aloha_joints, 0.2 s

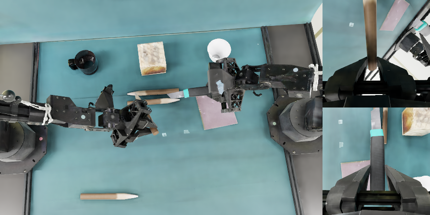R joints -18 -23 50 2 29 -24, 98 -166 148, 16 53 -83, 98 2 20, 26. L joints 0 0 37 -1 5 -120, -2 18 134, 0 -73 -68, 52 -58 62, 16. Camera -184 -9 965, 28 -1 -96, -7 -100 -1
[0.000, 0.006, 0.650, -0.023, 0.091, -2.100, 0.24, -0.314, -0.403, 0.873, 0.037, 0.515, -0.425, 0.40]

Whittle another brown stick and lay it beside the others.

[0.031, 0.081, 0.484, 0.006, 0.328, -2.239, 0.01, -0.393, -0.423, 0.926, 0.235, 0.518, -0.679, 0.00]
